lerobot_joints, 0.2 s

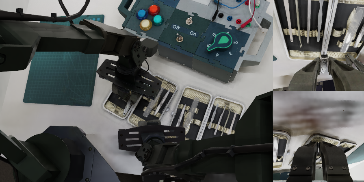R joints 87 31 31 -72 29 -31, 113 107 16, 44 26 -86, -11 97 23, 0. L joints -36 15 44 -5 49 -9, 171 147 54, -30 13 -94, -40 -91 0, 10. Camera -4 -1 712, 28 19 -94, 5 -98 -18
{"right_j1.pos": 86.6, "right_j2.pos": 31.4, "right_j3.pos": 31.2, "right_j4.pos": -72.1, "right_j5.pos": 28.6, "right_j6.pos": -30.7, "right_grip.pos": 0, "left_j1.pos": -36.0, "left_j2.pos": 15.2, "left_j3.pos": 43.8, "left_j4.pos": -5.1, "left_j5.pos": 48.7, "left_j6.pos": -8.6, "left_grip.pos": 14}

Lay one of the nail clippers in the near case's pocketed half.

{"right_j1.pos": 86.7, "right_j2.pos": 32.2, "right_j3.pos": 31.6, "right_j4.pos": -71.6, "right_j5.pos": 28.2, "right_j6.pos": -31.2, "right_grip.pos": 0, "left_j1.pos": -38.7, "left_j2.pos": 18.1, "left_j3.pos": 42.2, "left_j4.pos": -5.3, "left_j5.pos": 48.1, "left_j6.pos": -9.2, "left_grip.pos": 6}
